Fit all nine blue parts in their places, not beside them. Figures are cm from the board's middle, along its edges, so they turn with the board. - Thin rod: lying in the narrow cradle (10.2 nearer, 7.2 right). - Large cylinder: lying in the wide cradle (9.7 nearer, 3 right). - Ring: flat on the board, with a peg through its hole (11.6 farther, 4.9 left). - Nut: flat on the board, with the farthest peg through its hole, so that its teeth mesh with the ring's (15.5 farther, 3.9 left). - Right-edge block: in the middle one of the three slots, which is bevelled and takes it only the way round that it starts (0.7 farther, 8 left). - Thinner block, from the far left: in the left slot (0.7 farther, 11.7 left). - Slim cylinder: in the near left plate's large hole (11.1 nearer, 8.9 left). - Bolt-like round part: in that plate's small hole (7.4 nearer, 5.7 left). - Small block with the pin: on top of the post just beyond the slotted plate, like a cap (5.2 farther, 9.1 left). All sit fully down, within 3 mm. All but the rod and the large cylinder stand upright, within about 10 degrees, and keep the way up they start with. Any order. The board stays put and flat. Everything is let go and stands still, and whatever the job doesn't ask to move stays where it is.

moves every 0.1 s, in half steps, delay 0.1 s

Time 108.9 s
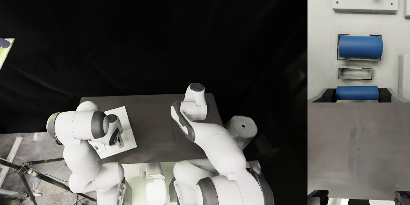C555 R552726380501600501600499508078e558642264 L437790372500600500466500594049e429641323

L492518493
L502516496
L504512498
L502508502
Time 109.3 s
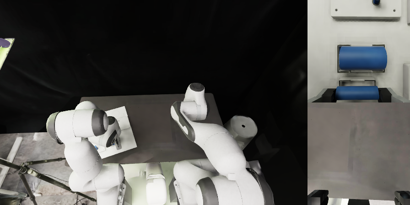C555 R552726380501600501600499508078e558642264 L434792370500600500467500595049e429642325

L500504504
L500502504
L500502504
L500502504
hold
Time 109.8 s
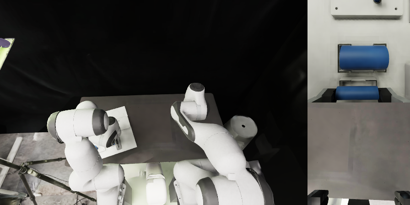C555 R552726380501600501600499508078e558642264 L435792370500600500468500595049e429642325

hold
hold
hold
hold
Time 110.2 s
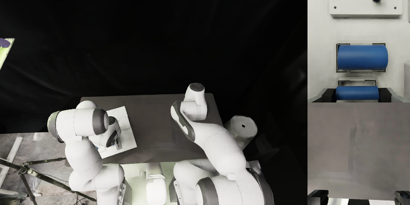C555 R552726380501600501600499508078e558642264 L435793370500600500468500595049e429642326

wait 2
L500502500
L500506500
L500508500
L500510500
L500510500
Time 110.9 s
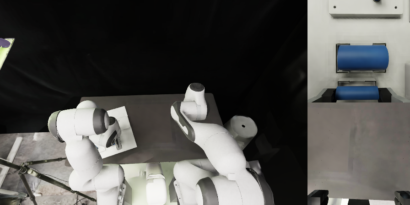C555 R552726380501600501600499508078e558642264 L434793370500600500468500595049e429643327

L500510502
L500510502
L500510502
L500508502
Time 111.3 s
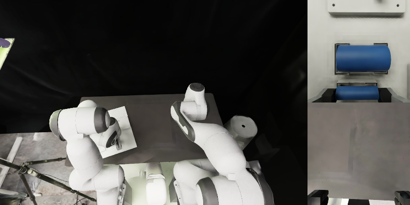C555 R552726380501600501600499508078e558642264 L434795370500600500468500595049e429643328

L500506500
hold
hold
hold
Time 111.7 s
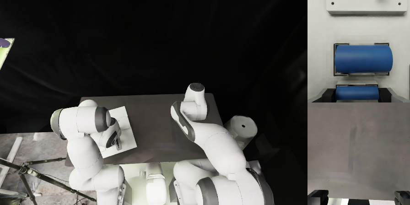C555 R552726380501600501600499508078e558642264 L434795370500600500468500595049e429644330

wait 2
L502500502
L500502502
L500504502
L500506500
L500508500
L500508500
L500506500
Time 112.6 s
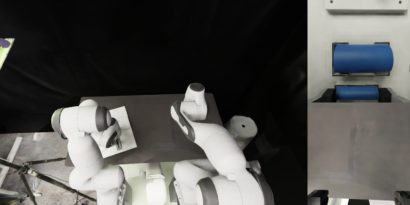C555 R552726380501600501600499508078e558642264 L434796370500600500468500595049e430645331

L500504500
hold
hold
hold
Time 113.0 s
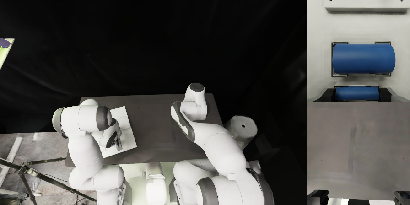C555 R552726380501600501600499508078e558642264 L434797370500600500468500595049e430645331

hold
L500500500500500500514
L500500500500500500512
L500500500500500500509
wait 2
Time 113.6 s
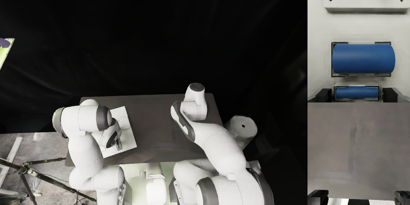C555 R552726380501600501600499508078e558642264 L434797370500600500468500595059e430645331

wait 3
L500490500
L500480500
L495446508
L489414513
L459382541
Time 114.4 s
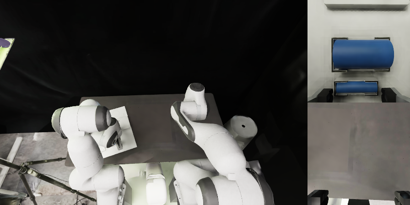C555 R552726380501600501600499508078e558642264 L436795372501600500467500595058e430644329

L428364563
L411356578500504506520
L408358584498504504520
L432364562496504502511
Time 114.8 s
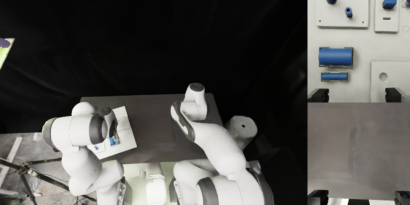C555 R552726380501600501600499508078e558642264 L428779383500600502466499594074e430638314

L453372539496504500500
L475400512496504498500
L488424493496504498500
L493454482494504498500
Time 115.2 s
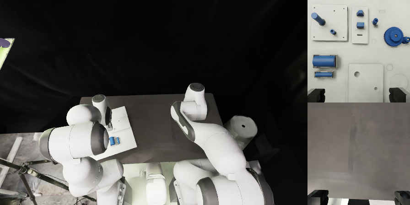C555 R552726380501600501600499508078e558642264 L421763392499600502467498594077e433636304

L495474478494504498500
L497484480494502496500
L497488482494502496500
L497490482496502496500
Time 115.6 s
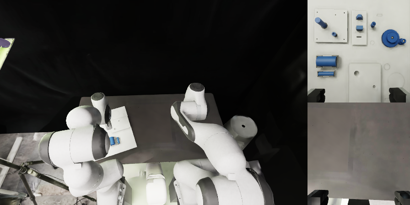C555 R552726380501600501600499508078e558642264 L421759392498600502467498594077e435635300

L497488482496504496500
L497488486
L495490488
L497494492
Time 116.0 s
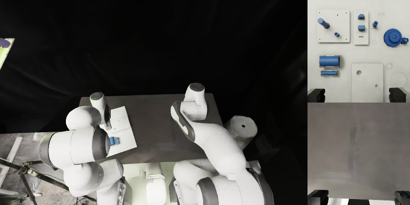C555 R552726380501600501600499508078e558642264 L421758391500600500468500595077e435635299

L498498494
L502502494
L504504496
L504504498
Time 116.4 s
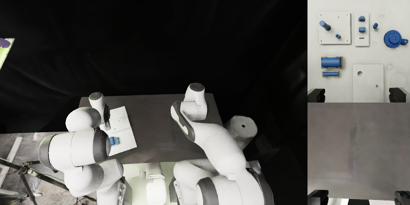C555 R552726380501600501600499508078e558642264 L420758390500600500468500595077e436635298

hold
hold
hold
hold
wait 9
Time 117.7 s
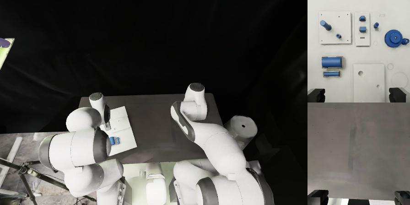C555 R552726380501600501600499508078e558642264 L421758390500600500469500595077e436635298

hold
hold
hold
hold
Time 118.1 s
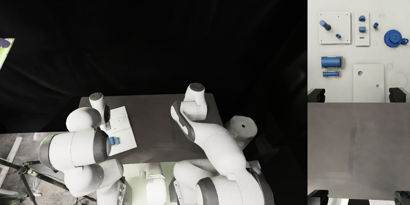C555 R552726380501600501600499508078e558642264 L421758390500600500469500595077e436635298

hold
hold
hold
hold
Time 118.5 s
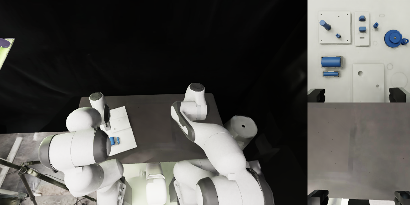C555 R552726380501600501600499508078e558642264 L421758390500600500468500595077e436635298

done
